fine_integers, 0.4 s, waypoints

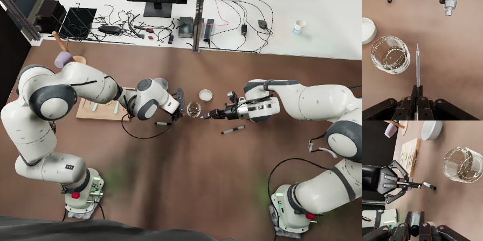R 362 -75 165, -2 89 -45, 23 -44 -87, 14. L 386 64 109, 8 -44 -89, -99 -16 -1, 3. Camera -146 23 1168, 43 3 -90, 8 -100 1
36222,-7533,16510,-20291,-2491,-1303,1382,38612,6420,10866,21261,-18226,5143,327

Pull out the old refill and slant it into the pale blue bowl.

36222,-7533,16511,-20306,-2481,-1314,1,43866,9790,10724,23516,-15931,5542,4
